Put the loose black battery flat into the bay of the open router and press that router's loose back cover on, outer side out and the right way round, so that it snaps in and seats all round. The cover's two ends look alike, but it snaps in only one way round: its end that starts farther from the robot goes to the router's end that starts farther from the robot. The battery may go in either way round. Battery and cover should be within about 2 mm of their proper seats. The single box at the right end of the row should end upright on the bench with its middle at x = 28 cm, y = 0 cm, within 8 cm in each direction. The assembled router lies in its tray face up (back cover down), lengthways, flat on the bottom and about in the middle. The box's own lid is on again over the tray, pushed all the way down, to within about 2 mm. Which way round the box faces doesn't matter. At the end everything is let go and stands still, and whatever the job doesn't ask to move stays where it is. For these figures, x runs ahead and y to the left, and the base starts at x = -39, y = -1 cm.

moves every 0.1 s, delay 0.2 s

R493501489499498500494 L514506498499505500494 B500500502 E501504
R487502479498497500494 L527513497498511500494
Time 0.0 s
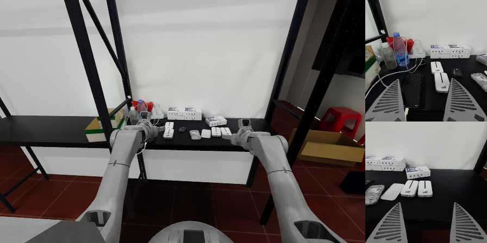C527 R575621436507549587600497494119e554593281 L456611446504542591600501495119e437592289 E500527

R486506478497497501488 L525514497498511500488
R485507478497496501488 L523514497498510501488
R483506475497495501488 L530516497498512500488
R486506478498496500488 L525513498498510500488
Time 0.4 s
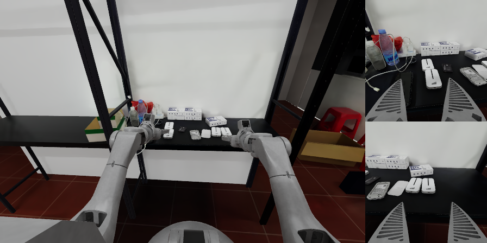C527 R569621428502551586600498499100e554596276 L469617444519545587598501478099e434591290 E500527

R485506478498497500488 L524511498499510500488
R484507476497496501488 L527511498499511500488
R485506478497496501488 L523511499499510500488
R491505487498498500488 L513505500500506500488
